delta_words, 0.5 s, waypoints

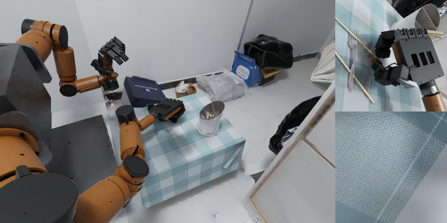R 18 786 746, 14 99 0, -97 14 -22, 17, tips -95 -82 141, -83 -95 138, -58 -111 139, -37 -90 43, -19 -109 35. L -245 488 812, 60 50 -62, 64 -77 1, 84, tips -95 67 155, -127 154 153, -103 174 151, -37 90 43, -19 109 35. Camera 794, 0 70 72, 100 0 0

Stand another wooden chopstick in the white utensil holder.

R right 0 tipaway 0 close 8t500499499i500501498m505508496r500500500l500500500 L right 0 tipaway 0 close 1t501501499i500500500m499501500r500500500l500500500
